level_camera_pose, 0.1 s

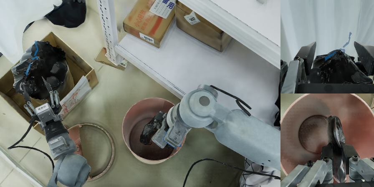R 52 1166 222, -32 95 0, -81 -27 53, 12. L -328 1070 352, -45 -1 89, 89 0 45, 60. Camera 1455, 0 96 29, 100 0 0
R513791306468595500419473553012 L418768338455499589589500545060

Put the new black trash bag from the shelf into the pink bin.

R512808307469595499419475553000 L418768338455499589589500545061
